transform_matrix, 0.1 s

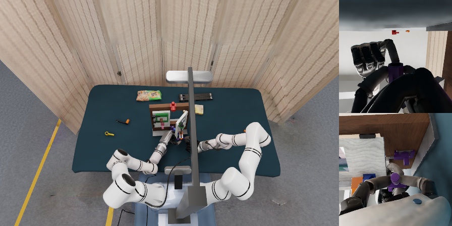R 375 -72 74, 60 80 0, -3 2 -100, 13, tips 14 97 113, 5 114 148, -8 78 94, -25 82 77, -43 76 77. L 375 -42 64, -1 -99 -10, 100 -2 3, 22, tips 18 96 114, 44 116 141, 34 75 79, 51 74 70, 61 80 51. Camera -129 49 1255, 51 -2 -86, -2 -100 0
right matrix: 0.798 -0.027 0.602 0.375 -0.602 0.023 0.798 -0.072 -0.036 -0.999 0.002 0.074; gripper: 0.013; thumb: 0.014 0.097 0.113; index: 0.005 0.114 0.148; middle: -0.008 0.078 0.094; ring: -0.025 0.082 0.077; little: -0.043 0.076 0.077
left matrix: 0.030 0.999 -0.013 0.375 0.102 -0.016 -0.995 -0.042 -0.994 0.028 -0.103 0.064; gripper: 0.022; thumb: 0.018 0.096 0.114; index: 0.044 0.116 0.141; middle: 0.034 0.075 0.079; ring: 0.051 0.074 0.070; little: 0.061 0.080 0.051

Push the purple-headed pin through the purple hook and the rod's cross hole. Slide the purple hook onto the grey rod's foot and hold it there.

right matrix: 0.805 0.003 0.593 0.375 -0.593 0.027 0.805 -0.071 -0.014 -1.000 0.024 0.074; gripper: 0.000; thumb: 0.014 0.096 0.114
left matrix: 0.030 0.999 -0.012 0.375 0.102 -0.015 -0.995 -0.042 -0.994 0.029 -0.102 0.065; gripper: 0.000; thumb: 0.018 0.096 0.115
